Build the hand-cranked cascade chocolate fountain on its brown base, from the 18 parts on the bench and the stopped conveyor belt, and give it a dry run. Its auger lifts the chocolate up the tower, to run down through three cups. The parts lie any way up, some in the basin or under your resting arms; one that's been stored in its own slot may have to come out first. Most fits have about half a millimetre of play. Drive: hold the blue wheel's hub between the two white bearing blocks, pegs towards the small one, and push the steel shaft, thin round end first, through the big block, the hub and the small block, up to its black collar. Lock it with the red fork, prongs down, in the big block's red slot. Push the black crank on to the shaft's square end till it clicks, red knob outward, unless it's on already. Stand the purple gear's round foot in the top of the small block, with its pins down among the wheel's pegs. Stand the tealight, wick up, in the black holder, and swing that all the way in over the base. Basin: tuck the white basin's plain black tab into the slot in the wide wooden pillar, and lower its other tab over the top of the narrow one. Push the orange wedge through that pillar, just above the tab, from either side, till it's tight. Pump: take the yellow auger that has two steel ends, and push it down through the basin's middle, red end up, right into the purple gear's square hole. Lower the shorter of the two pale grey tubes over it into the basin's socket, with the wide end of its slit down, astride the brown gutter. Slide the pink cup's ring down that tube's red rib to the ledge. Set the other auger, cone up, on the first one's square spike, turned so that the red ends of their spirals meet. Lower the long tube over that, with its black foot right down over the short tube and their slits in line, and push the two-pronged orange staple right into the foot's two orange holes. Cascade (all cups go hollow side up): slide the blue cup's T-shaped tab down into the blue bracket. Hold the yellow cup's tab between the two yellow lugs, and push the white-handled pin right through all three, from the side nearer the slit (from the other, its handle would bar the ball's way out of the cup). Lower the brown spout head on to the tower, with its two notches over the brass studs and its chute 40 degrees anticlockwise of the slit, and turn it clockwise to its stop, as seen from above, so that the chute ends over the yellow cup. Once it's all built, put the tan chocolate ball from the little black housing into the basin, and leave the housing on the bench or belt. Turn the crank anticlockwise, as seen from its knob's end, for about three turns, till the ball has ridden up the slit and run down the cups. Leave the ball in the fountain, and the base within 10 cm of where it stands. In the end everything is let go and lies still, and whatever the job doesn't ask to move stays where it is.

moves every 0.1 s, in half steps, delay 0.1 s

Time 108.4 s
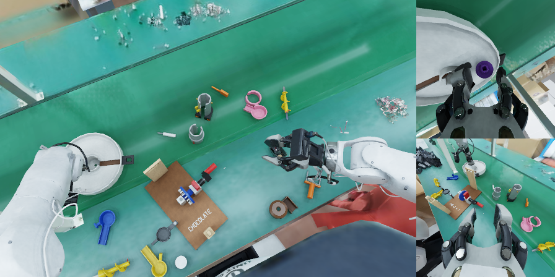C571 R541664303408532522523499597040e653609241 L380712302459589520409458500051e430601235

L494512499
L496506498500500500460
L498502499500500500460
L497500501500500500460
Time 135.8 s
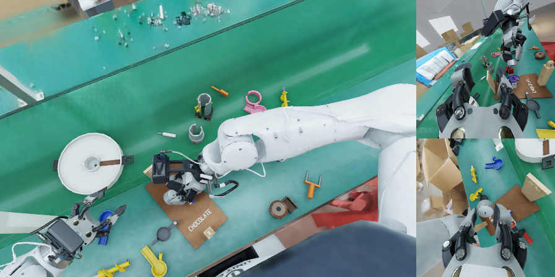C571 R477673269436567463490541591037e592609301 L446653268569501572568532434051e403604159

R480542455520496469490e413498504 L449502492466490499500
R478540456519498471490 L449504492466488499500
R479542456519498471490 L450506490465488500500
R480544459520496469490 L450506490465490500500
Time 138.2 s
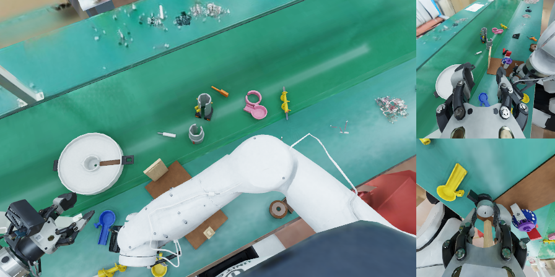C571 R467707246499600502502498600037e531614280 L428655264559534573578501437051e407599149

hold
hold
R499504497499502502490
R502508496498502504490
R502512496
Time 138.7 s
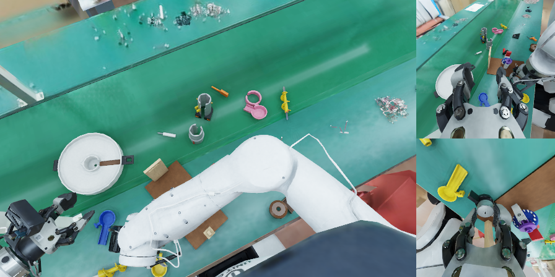C571 R467708246498600502503498600037e531615280 L428655264559534573578501437051e407599149

R502514496
R501512498e506522501
R501510498e506522501
R500510496
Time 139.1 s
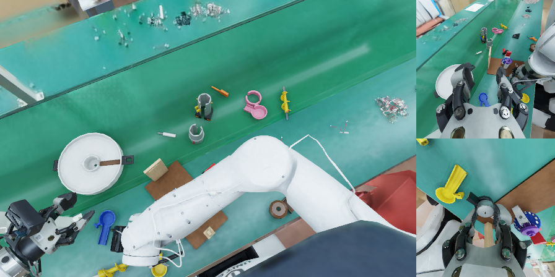C571 R467710246497600502503498600037e532618280 L428655264559534573578501437051e407599149

R501512498
R500508500
R502504501
R500500500
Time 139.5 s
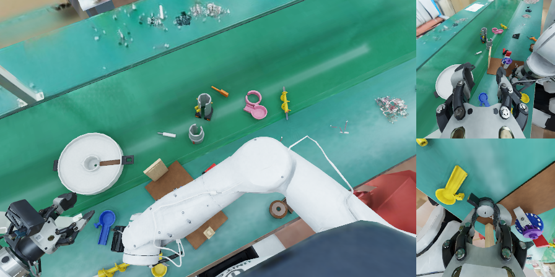C571 R467711246497600501504499600037e532620280 L428655264559534573578501437051e407599149

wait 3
R500500500500500500516
R500500500500500500516
R500500500500500500513
hold
hold
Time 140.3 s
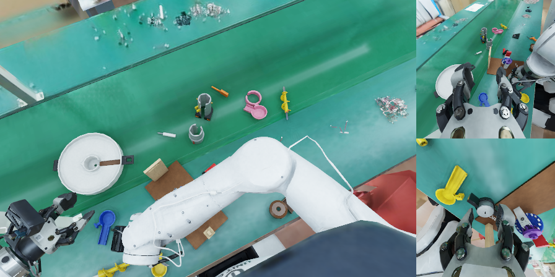C571 R467711246497600501504499600051e532619280 L428655264559534573578501437051e407599149

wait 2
R500476500
R500452500
R507438514501502507500
R519436528501502513500
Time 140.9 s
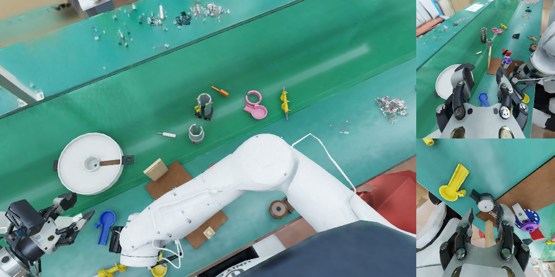C571 R467705246497600501504499600051e533617282 L428655264559534573578501437051e407599149

R518454525500502511500
R523466532502502516500 L508510492
R536472543502504520500 L515520485497500503500
R544470556503506523500 L520530478494500504500
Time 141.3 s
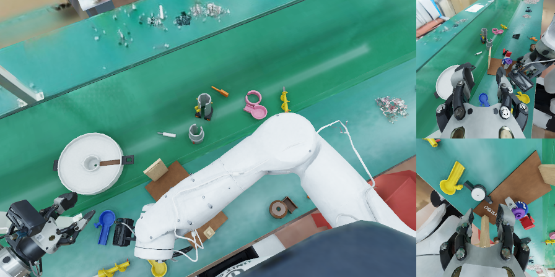C571 R472697252486599502506498600051e543612290 L429656264559534573578501437051e407599149

R527480533502502516500e565504532 L513520486
R529482530500502515500e569510527 L518530477495498502489
R537478540500504520500 L526544470491498505489
R547476553501506522500 L536554461490498504492
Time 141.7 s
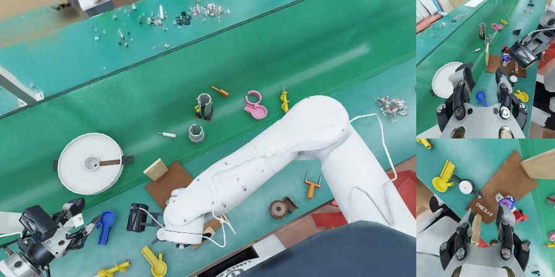C571 R479692262471596505509498600051e561612298 L433662260557539572578502438042e408598146

R530484532502504516500 L524534473495498502500
R530484532502504516500 L525536472493498501490
R538478542502504520500 L531544468491498505490
R551476554501506522500 L539554460490498504493
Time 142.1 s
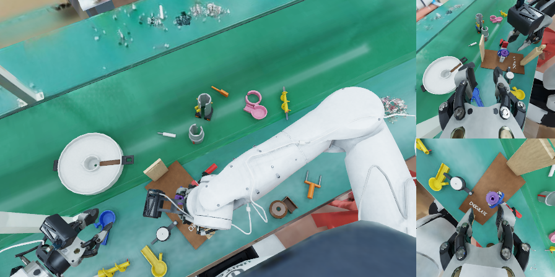C571 R485689269460591507512498599051e575612301 L438668255555543572579502439035e409598144

R532484533501504513500 L527536472493500501500
R534484532503504514500e580510491 L525538472492500503491
R540476539504502521500e606512480 L529546467491498505491
R554476547501506524500 L540554458490498504494
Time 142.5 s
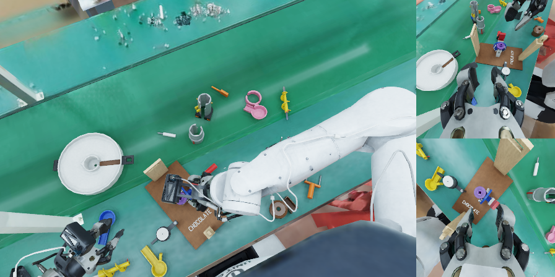C571 R492685277448585510514498599051e594612301 L443676250552548570580502440026e410597143

R536484528500504515500 L528536470492498503500
R538486527503504514500 L527534472493498501491
R545480532504502521500 L531544468494498504491
R560480543501506522500 L541554459490498504494
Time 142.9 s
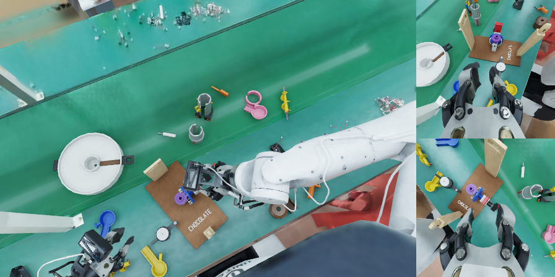C571 R501679285435575512517498599051e615613293 L450685244549554569581502441016e410597143

R541488526501506513500 L530536471492500503500
R542488524503506514500 L530534471493500501492
R551478524504502521500 L531544468491498505492
R568480535502504520500 L542554457490498504500
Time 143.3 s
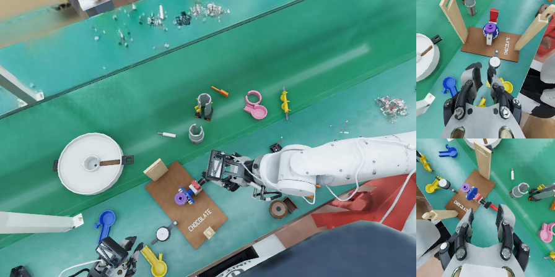C571 R509676290427567515518498598051e630612283 L454692239546558567582502442008e409598144

R543488522502504512500 L530534471493500501500
R543488521503504512500 L526538479494500499496
R553480518505502519500 L526550485495498502500
R571482528504506521500 L533560479492500503500
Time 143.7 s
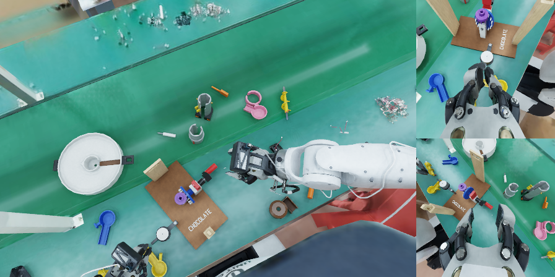C571 R520671295418555517520498598051e643610268 L461701235543562565583501444000e407601149

R547490518502504512500 L522540483495502502500
R546492520502504512500 L513530495
R548482516504502517500 L506528502
R553490523503506512500 L507528503
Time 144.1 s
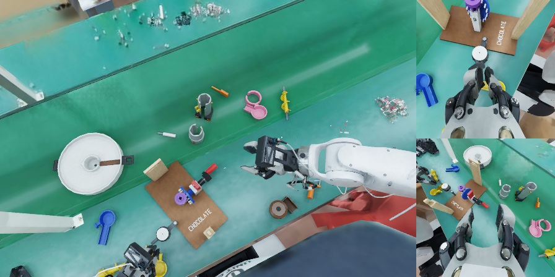C571 R530668299413544519521498598051e649607255 L464708234543564564582501443000e405606155

R541492515502504510500e510480467 L504524500
R530494511501502507500e506482481 L503518499
R525496508500500504500 L502510496
R520496509502500505500 L502506496
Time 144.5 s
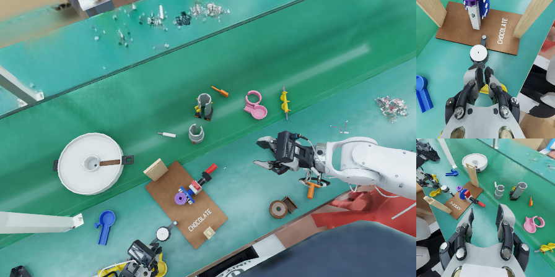C571 R536666301410539521522499598051e652605248 L465711235543564564582501443000e404609158

R518494510502502505500 L502504496
R517498505500502504500 L500504496e504504491
R516498504 L500502496e504504491
R516498504501500503500 L498502495
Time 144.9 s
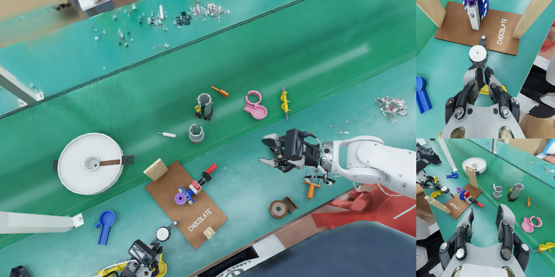C571 R539665302409536522523499597051e652604246 L465711235543564564582501443000e404609158

R513496505502500505500 L500502496
R511498505 L500502496
R506502501 L499502497
hold
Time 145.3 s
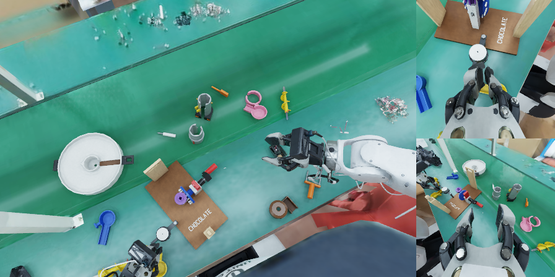C571 R541664303408533522523498597051e653604245 L465712235543564564582501443000e404609157

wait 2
L497500501500506500500
L494500504500512500500
L487498510500514500500
L486498512502514501500
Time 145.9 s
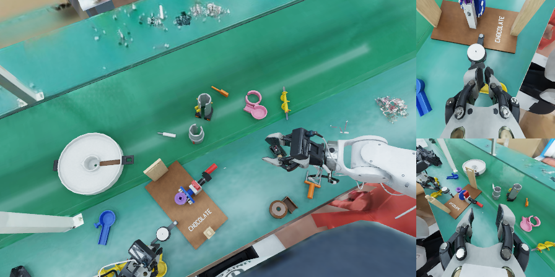C571 R541664303408533522523498597051e653604245 L465712235548564560578499437000e404609158

L473498528502512501500
L463498541502512501500
L459496561504512502500
L462498569502514501500
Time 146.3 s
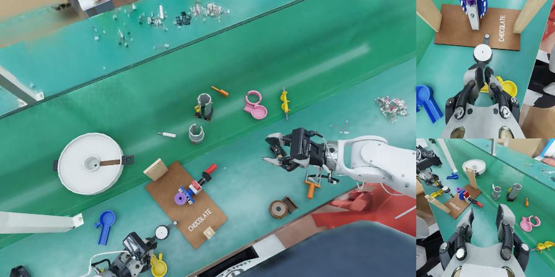C571 R541664303408533522523498597051e653604245 L460712240553564555572499431000e404609160

L474498550502508501500
L482498553502508501500
L491500561500512500500
L491496557504508502500
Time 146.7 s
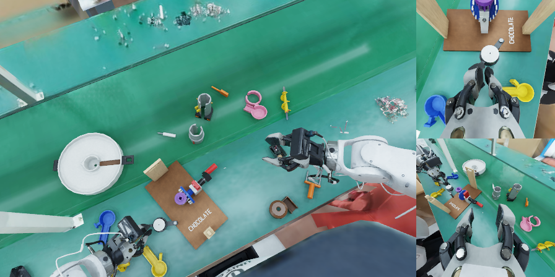C571 R541664303408533522523498597051e653604245 L455712252558564550566499425000e402612169

L501496555502508501500
L513500562500512500500
L512494553502510501500e504522536
L516496544502508501500e505520530
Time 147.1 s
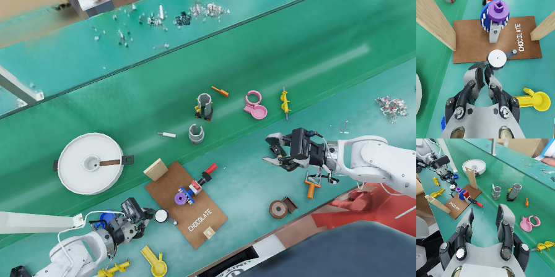C571 R541664303408533522523498597051e653604245 L456711262561564547561500421000e402615178

L524502541500508500500
L530500543500510500500
L515498526
L514498519
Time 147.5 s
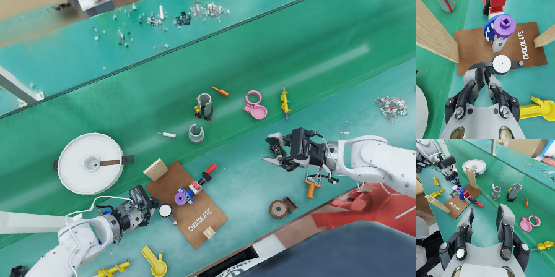C571 R541664303408533522523498597051e653604245 L461711269564564543556500417000e404619185

L517500516500504500500
L520498519
L515498517502504501500
L513498514
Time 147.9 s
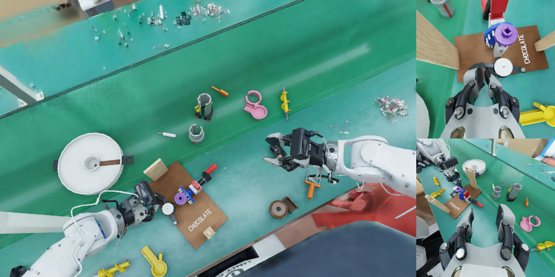C571 R541664303408533522523498597051e653604245 L464712272565564542554500416000e404620188

L509498510
L509498508500502500500
L511498509
L513496510500504500500
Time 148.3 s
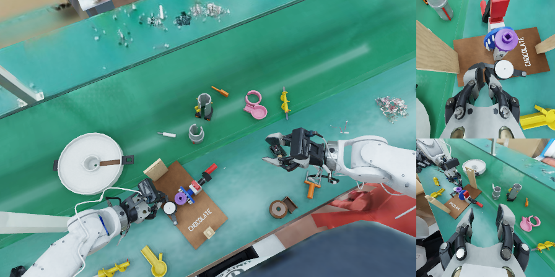C571 R541664303408533522523498597051e653604245 L466712273565564541553500415000e405621190

L508498508
L504498506
L505498504
L506496502
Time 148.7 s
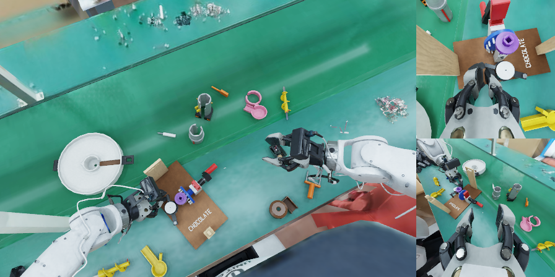C571 R541664303408533522523498597051e653604245 L467712274565564540552500415000e405620190

L504496502
L504496502
L504496502
L504496502
L504496502
L504498502
L504498502
L504498502
L504498502
L504498502
L492478494503496499500
L480458485501490498500
L462452482497480501500
L452456486495474502500
L453472493494470499514
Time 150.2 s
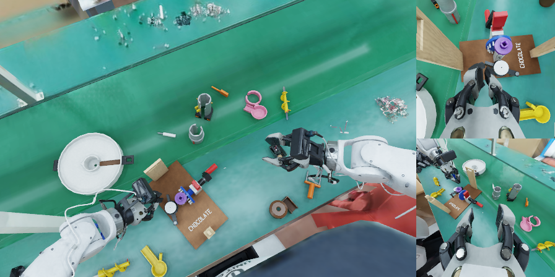C571 R541664303408533522523498597051e653604245 L462703272561564546562498421000e403616183

L453490498492466499506
L453502498487464499500
L455506498486464498500
L454504500487464499500
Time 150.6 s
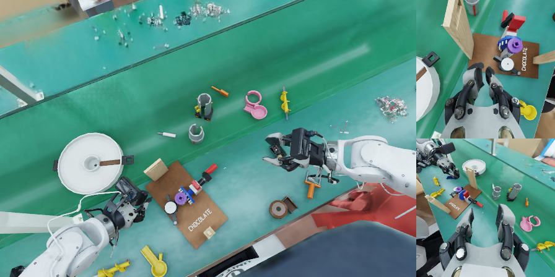C571 R541664303408533522523498597051e653604245 L455701272551566555577493437003e402613177

L455504498487464499500
L455506498486462498505
L455506498486462498505
L455504498486464498505
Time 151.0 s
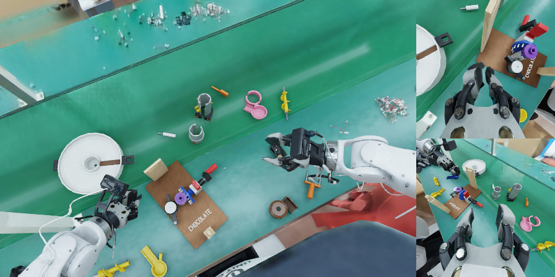C571 R541664303408533522523498597051e653604245 L446701273535571561592485465004e402612173

L455504498487464499500
L455504498487464499505e502506486
L456504496486464498500e503508488
L455504498486462496500
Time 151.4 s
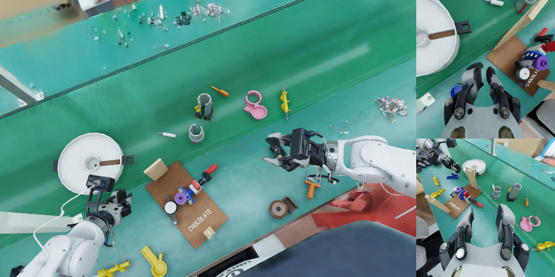C571 R541664303408533522523498597051e653604245 L439701274522576561598482488008e402612172

L455504498487464499500
L455504498487464499500
L459504500486464496500
L459504500486464498500
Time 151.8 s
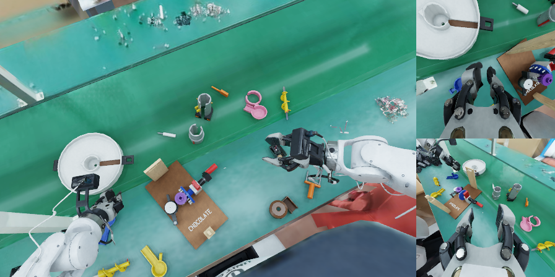C571 R541664303408533522523498597051e653604245 L430701274506582557596479520009e402613173

L454502500487464499500
L455500503488464497506
L453500504487462499506
L455500503487462499505
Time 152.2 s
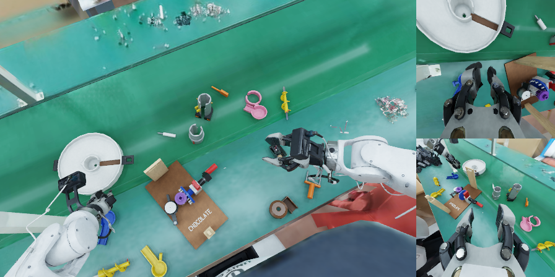C571 R541664303408533522523498597051e653604245 L422701275493587549586481546014e402614176

L455500503487464499500
L453502504487464499500
L453500504488462497500
L453500504488462497500
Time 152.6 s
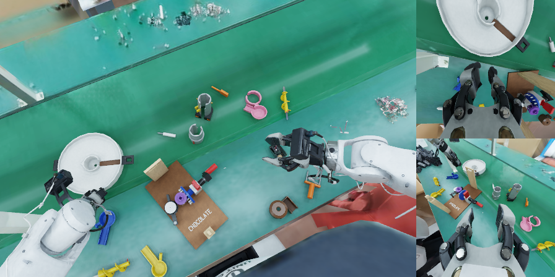C571 R541664303408533522523498597051e653604245 L416701276484591539573484566015e403615181

L454502500487462499500
L455504498487462499505
L440498498485462505505
L434492502487464505506
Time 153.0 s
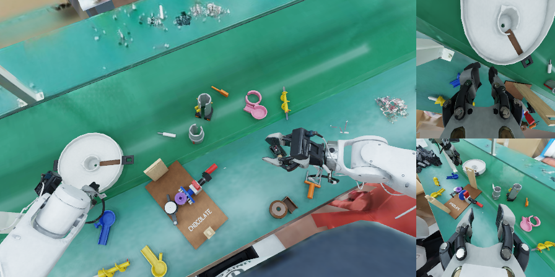C571 R541664303408533522523498597051e653604245 L410702276480594526552488585018e403609191

L443494502486464503500
L445502501487466501500
L449506502490470502500
L460508498492478503500
